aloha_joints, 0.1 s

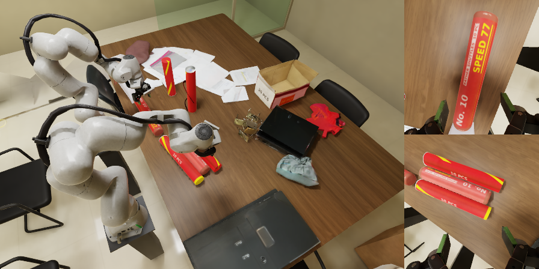R joints -14 -20 17 -146 33 129 -56, 440 -215 352, 10 33 -94, 63 -75 -20, 88. L joints -17 -19 45 -166 14 151 81, 326 412 207, 4 -10 -99, -92 -40 0, 88. Camera 164 -780 1363, 27 52 -81, 89 -46 0
[-0.300, -0.333, 0.783, -2.895, 0.248, 2.635, 1.420, 1.00, -0.249, -0.348, 0.289, -2.556, 0.574, 2.259, -0.972, 1.00]

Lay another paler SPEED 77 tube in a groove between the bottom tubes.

[-0.473, -0.126, 0.903, -2.886, 0.103, 2.793, 1.669, 1.00, -0.287, -0.603, 0.254, -2.678, 0.575, 2.244, -0.845, 1.00]
